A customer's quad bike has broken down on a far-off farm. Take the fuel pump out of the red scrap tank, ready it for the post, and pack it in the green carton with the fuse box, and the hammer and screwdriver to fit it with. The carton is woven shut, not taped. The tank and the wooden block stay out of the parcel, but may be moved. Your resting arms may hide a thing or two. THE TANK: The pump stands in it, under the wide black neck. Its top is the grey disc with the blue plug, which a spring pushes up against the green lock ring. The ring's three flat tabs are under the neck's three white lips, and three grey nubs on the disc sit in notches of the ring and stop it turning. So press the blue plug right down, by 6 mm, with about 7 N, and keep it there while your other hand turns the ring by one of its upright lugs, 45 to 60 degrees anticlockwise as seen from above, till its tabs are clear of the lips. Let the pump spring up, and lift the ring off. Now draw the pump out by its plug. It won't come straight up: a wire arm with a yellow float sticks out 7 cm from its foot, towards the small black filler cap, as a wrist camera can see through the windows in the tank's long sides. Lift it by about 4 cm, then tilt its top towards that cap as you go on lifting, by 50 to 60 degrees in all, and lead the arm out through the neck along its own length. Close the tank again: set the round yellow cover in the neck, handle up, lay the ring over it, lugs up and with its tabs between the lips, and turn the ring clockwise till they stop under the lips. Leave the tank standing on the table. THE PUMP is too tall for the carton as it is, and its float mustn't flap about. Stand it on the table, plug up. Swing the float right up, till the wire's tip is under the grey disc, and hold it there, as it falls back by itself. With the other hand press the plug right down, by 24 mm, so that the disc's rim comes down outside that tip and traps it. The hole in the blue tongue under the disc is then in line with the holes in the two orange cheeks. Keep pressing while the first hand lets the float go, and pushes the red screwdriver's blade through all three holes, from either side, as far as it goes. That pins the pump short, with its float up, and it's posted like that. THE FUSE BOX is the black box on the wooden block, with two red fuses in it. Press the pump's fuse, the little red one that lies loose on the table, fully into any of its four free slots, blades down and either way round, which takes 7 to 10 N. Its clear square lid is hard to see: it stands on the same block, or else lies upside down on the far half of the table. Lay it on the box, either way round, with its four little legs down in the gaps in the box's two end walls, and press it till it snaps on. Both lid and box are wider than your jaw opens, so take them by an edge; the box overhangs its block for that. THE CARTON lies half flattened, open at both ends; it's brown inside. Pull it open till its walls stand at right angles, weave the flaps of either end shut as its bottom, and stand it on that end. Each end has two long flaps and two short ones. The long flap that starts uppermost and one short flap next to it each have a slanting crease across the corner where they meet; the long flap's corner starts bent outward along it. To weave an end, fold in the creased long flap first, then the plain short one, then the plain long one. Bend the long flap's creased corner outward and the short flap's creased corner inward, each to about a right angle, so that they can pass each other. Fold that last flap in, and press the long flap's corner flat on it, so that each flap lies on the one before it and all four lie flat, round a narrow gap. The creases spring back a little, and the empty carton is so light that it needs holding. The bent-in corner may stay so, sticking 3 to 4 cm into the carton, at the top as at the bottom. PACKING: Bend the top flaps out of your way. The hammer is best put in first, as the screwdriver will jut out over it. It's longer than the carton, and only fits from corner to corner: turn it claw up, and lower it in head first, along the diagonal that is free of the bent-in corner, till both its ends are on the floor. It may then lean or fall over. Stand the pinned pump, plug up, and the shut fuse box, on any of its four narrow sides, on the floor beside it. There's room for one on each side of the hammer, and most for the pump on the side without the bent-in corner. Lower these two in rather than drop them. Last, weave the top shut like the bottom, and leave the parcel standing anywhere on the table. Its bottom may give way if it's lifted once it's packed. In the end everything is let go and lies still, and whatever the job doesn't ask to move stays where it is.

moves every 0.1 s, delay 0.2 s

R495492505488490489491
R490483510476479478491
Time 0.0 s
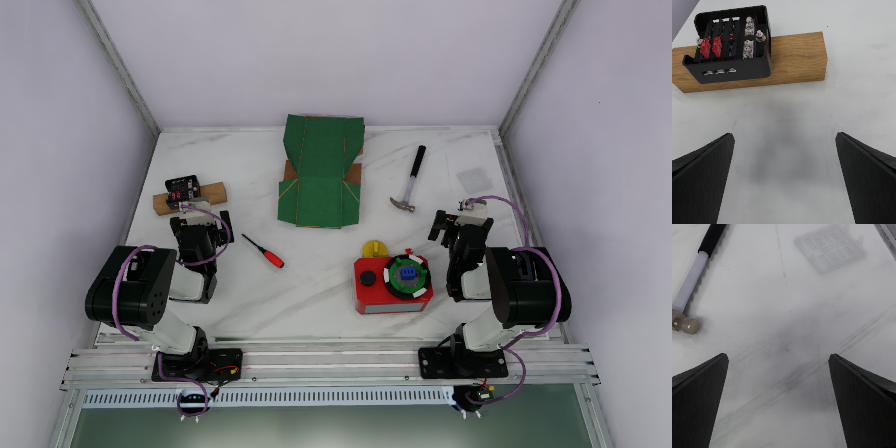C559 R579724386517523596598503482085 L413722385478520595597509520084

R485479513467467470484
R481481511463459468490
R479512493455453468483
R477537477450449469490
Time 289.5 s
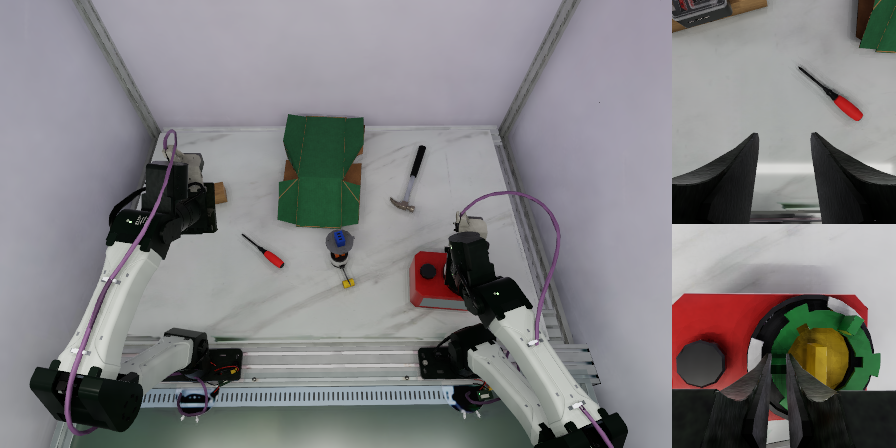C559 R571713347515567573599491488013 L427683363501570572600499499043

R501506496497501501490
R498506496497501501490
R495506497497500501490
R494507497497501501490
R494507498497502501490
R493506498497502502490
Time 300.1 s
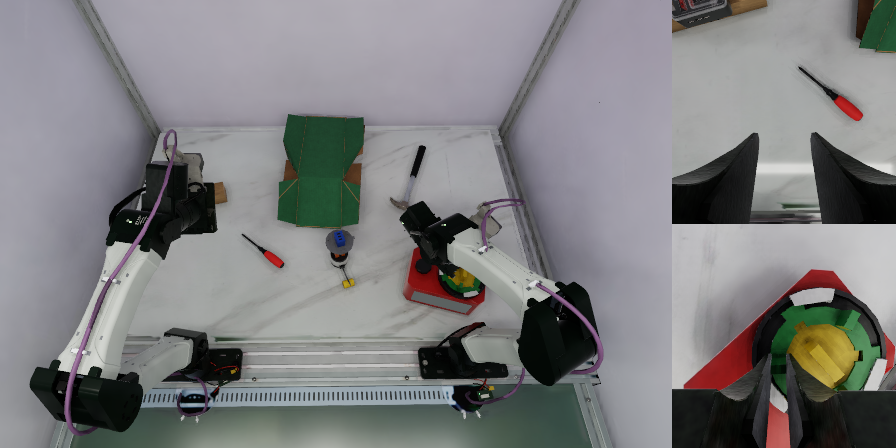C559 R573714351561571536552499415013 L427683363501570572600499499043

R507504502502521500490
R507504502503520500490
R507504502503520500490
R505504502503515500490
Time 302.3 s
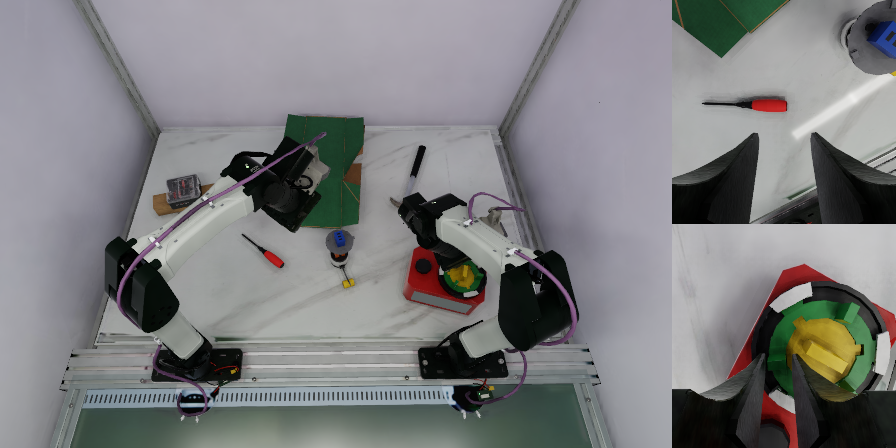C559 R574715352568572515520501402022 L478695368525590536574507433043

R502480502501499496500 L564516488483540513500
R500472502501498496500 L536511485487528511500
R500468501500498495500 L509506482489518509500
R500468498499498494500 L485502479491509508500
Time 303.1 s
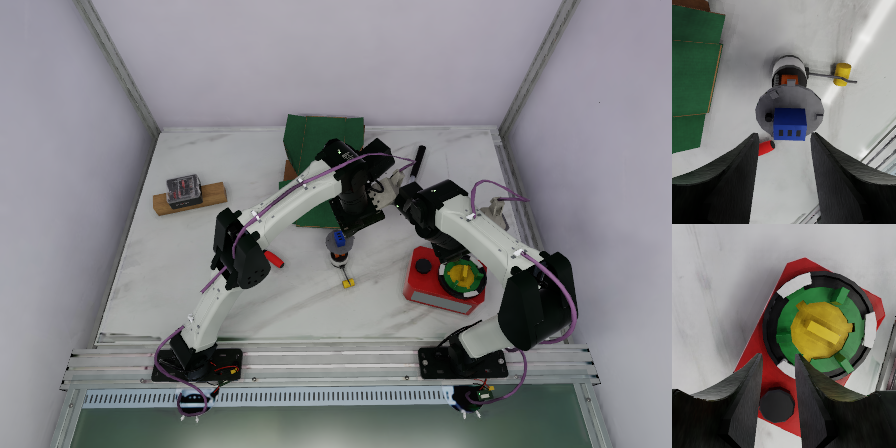C559 R571704352566573515518503402028 L507703368521597508533500406043

R507494498499497494500 L493492494
R506494500499497494500 L493493494
R506494501500497495500 L493493494
R507494502500497495500 L493492494
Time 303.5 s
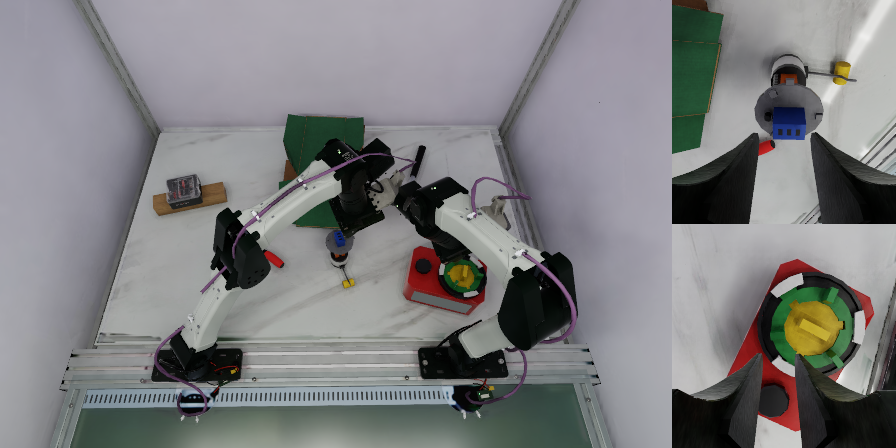C559 R571703351567573513517501402028 L507703367521597507532500405043

R507495502500497495500 L493493495
R507495502500497495500 L493493495
R507494502500497495500 L493492494
R507494502500497495500 L493492494
R507495502500497495500 L493493494
R507494502500497495500 L493493494
R507495502500497495500 L493493494
R507494502500497495500 L493493494
R507495502500497495500 L493493494
R507494502500497495500 L494493495
R507494502500497495500 L495493496
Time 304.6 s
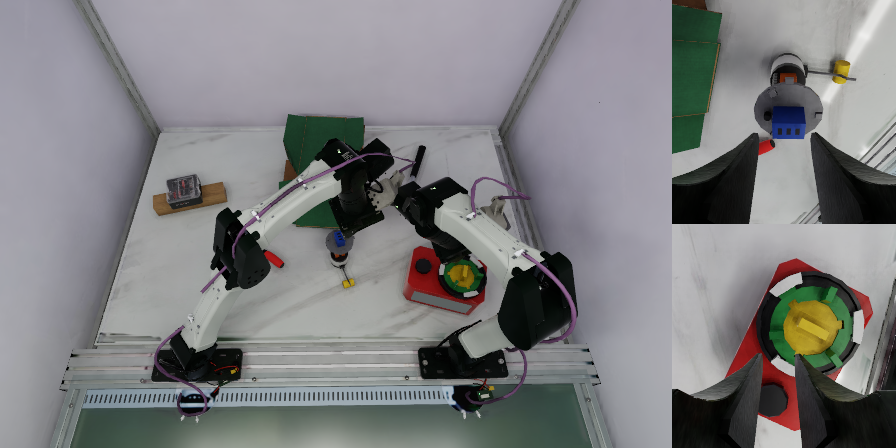C559 R571703350567573513517501402028 L507703367521598506532499405043

R507495502500497495500 L497493497
R507494502500497495500 L499492498
R507494502500497495500 L499492499
R507494502500497495500 L500492499
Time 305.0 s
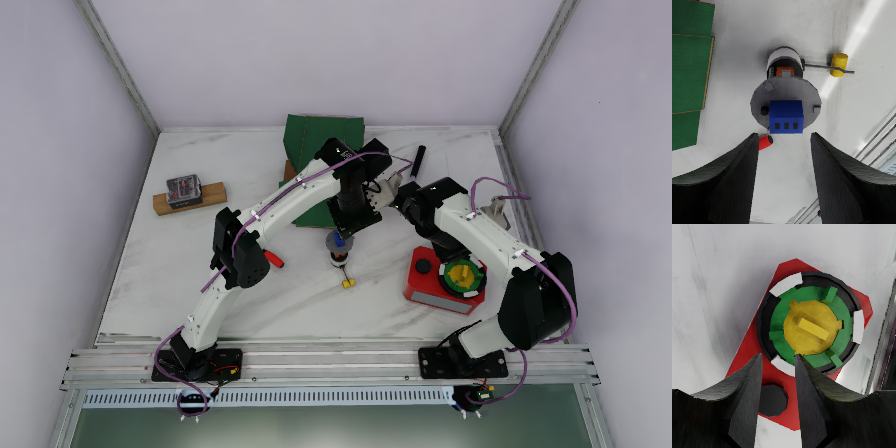C559 R571703350567573513517501402028 L505704366520598504532498405043

R507494502500497495500 L500492500
R507494502500497495500 L500492500
R507495502500497495500 L501492500
R506495503501497495500 L501492500
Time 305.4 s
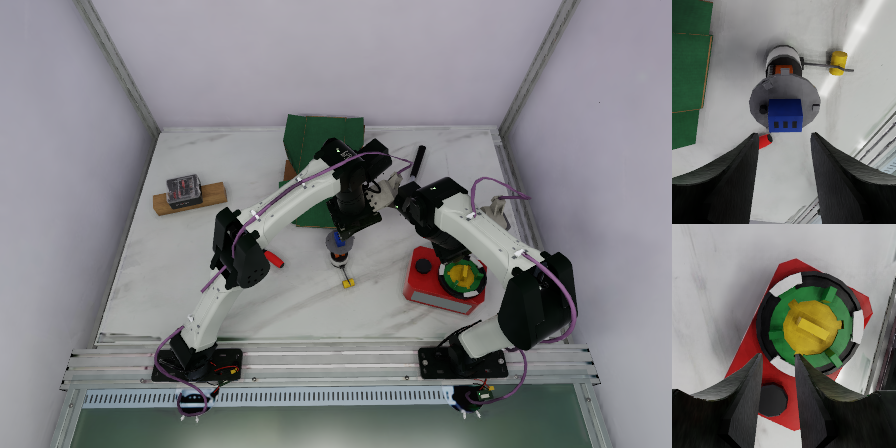C559 R571703350567573513517501402028 L505704366520598504531497405043

R505495503501498496500 L501492500
R505496503501498496500 L501492500
R505496503501498496500 L501492500
R504496503501498496500 L501492500
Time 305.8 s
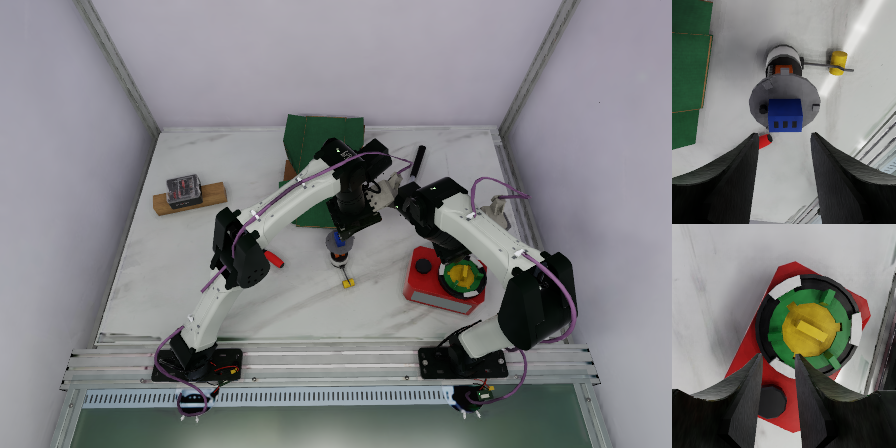C559 R571703350568572513518500402028 L505703366520598504531497405043

R504496503501498496500 L500499500
R504496503501498497500 L500505500
R504496503501498497500 L500509500
R504496503501498497500 L502511502
R504496503501498497500 L504511504
R504496503501498497500 L504511504
R504496504501498497500 L504507503502500498500
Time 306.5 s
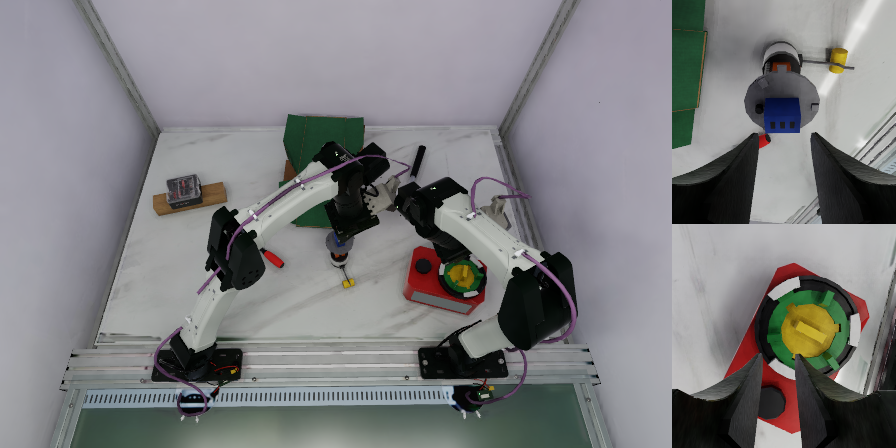C559 R572703350568572513518500402028 L504706365519598503531497405043

R503497503501498497500 L503506503502500498500
R502498502 L503506503502500498500
R502499502 L502508502
R501499501 L502506502
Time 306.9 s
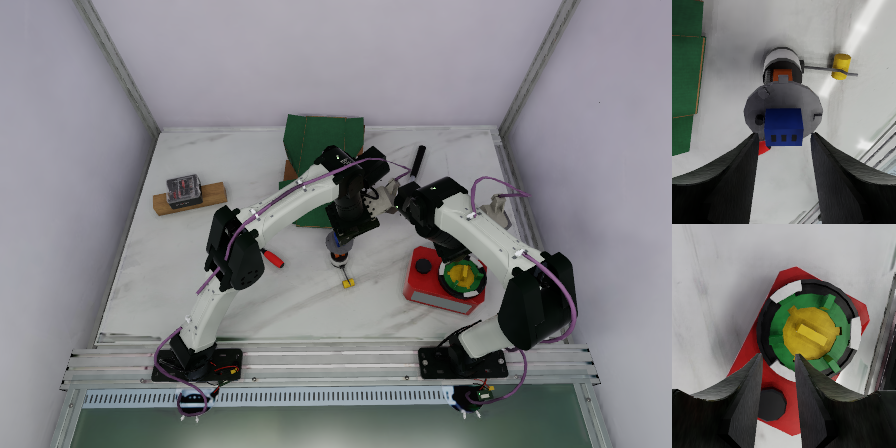C559 R572702351569571514519501402028 L504709365519598503531497405043

L503503502
L503500502
L502500502
L501500501
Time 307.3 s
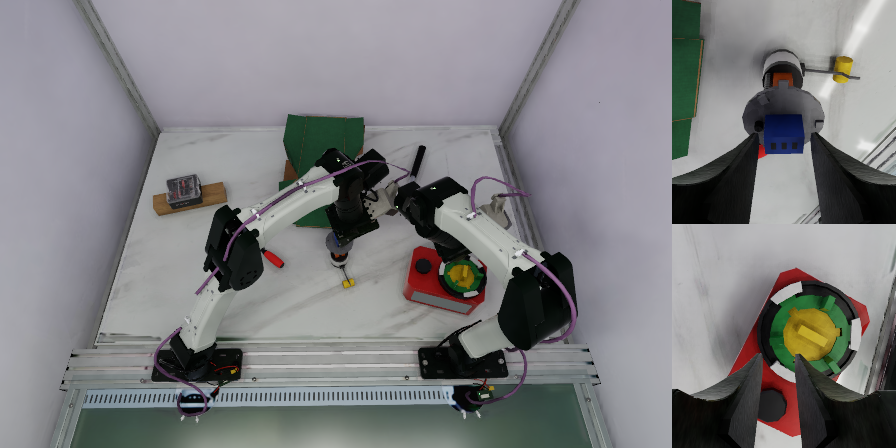C559 R572702351570571514519501402028 L504710365520598503531497405043

L501500501
hold
L501500501501500499460
L501500501501500499460
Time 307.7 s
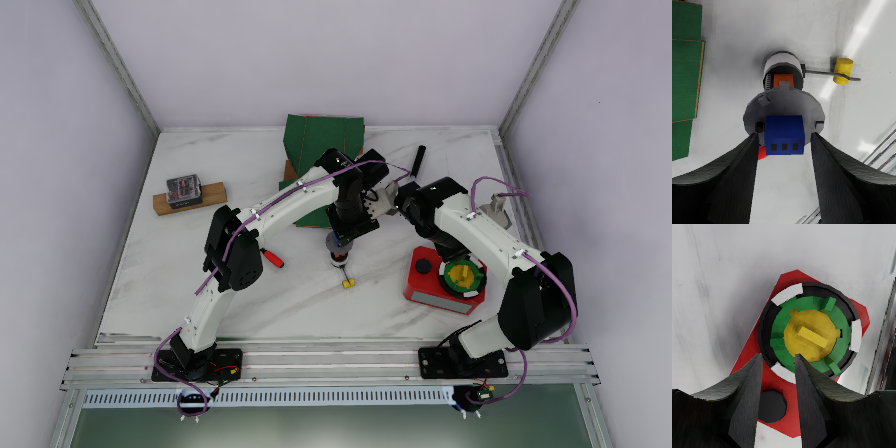C559 R572702351570570514519501402028 L505710366520598504531497405043

L501500501501500499469
L501500501501500499470
L501500501501500500470
L501500501501500500470
